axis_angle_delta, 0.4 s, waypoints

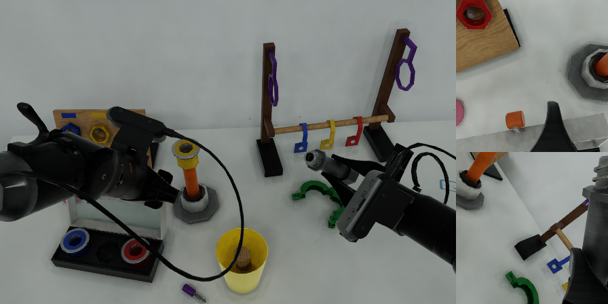R 387 -114 151, 81 57 -16, 50 -51 70, 22. L 404 173 113, 56 -11 -82, -38 -92 -14, 47. Camera 10 33 579, 70 2 -71, -1 -100 -4

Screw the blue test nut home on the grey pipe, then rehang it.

right position: 0.0 0.0 0.0; rotation: -0.30 0.95 -0.06 0.1; gripper: 0.0
left position: 8.3 14.0 0.0; rotation: -0.35 -0.84 0.41 31.7; gripper: 5.2
